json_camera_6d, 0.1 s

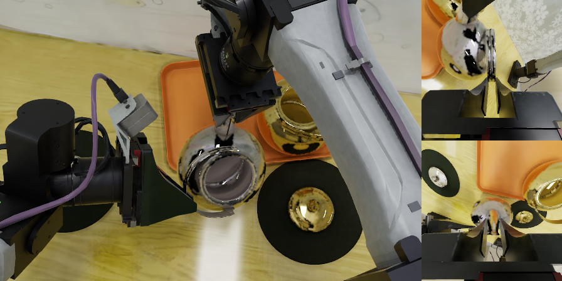R 22 -36 570, -24 21 95, 95 -17 27, 25. L -33 79 567, 94 -2 34, 33 36 -88, 14. Camera 699, 0 -37 -93
{"right": {"position": [0.022, -0.036, 0.570], "rotation": [-0.221, -0.963, 0.156, 0.946, -0.172, 0.274], "gripper": 0.025}, "left": {"position": [-0.033, 0.079, 0.567], "rotation": [0.100, -0.934, -0.342, 0.325, 0.355, -0.876], "gripper": 0.014}}

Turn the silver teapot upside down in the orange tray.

{"right": {"position": [0.023, -0.048, 0.555], "rotation": [-0.224, -0.974, -0.028, 0.923, -0.222, 0.316], "gripper": 0.000}, "left": {"position": [-0.038, 0.060, 0.581], "rotation": [0.185, -0.788, -0.587, 0.357, 0.611, -0.707], "gripper": 0.000}}
